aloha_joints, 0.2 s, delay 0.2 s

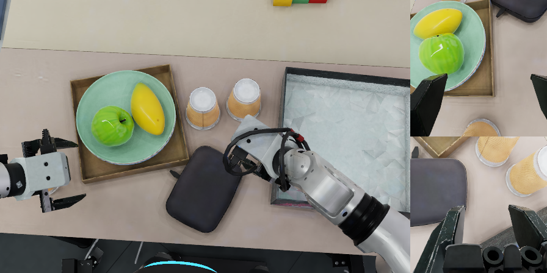R joints -73 -73 56 -20 68 52 14, 310 -89 110, 40 45 -80, 85 -50 15, 42. L joints -42 112 -53 -9 -57 -11 -53, 247 202 133, 33 -61 -72, -94 -24 -23, 79. Camera 76 -23 911, 30 2 -95, 6 -100 0
[-0.740, 1.956, -0.924, -0.161, -0.986, -0.193, -0.925, 0.97, -1.282, -1.270, 0.974, -0.353, 1.188, 0.902, 0.250, 0.51]

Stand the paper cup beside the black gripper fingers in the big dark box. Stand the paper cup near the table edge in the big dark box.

[-0.683, 1.989, -1.061, 0.117, -1.142, -0.396, -1.076, 0.98, -1.293, -1.215, 0.973, -0.096, 1.131, 0.829, 0.369, 0.74]
